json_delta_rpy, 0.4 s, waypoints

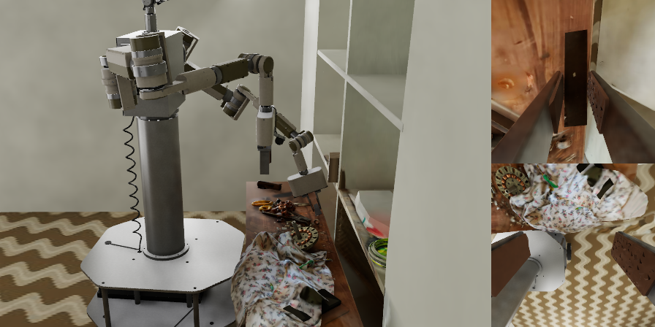R 433 -373 426, 1 2 -100, -1 -100 -2, 84. L 622 191 32, 34 5 -94, 93 10 35, 24. Camera 512 -1775 941, -9 93 -34, 100 10 0

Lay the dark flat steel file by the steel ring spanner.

{"right": {"position": {"x": 1.0, "y": -2.3, "z": 0.0}, "rotation": {"roll": 0.0, "pitch": 0.0, "yaw": 0.1}}, "left": {"position": {"x": 5.6, "y": 0.7, "z": -11.3}, "rotation": {"roll": -0.1, "pitch": 0.6, "yaw": -0.6}, "grip": 0.14}}
